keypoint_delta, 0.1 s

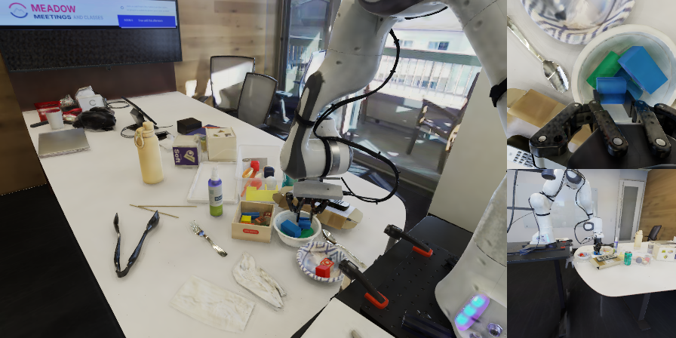R 178 577 763, -2 100 2, -100 -2 8, 37. Camera 648, 1 46 89, 100 -2 0

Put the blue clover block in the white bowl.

R499502501512501498489501501
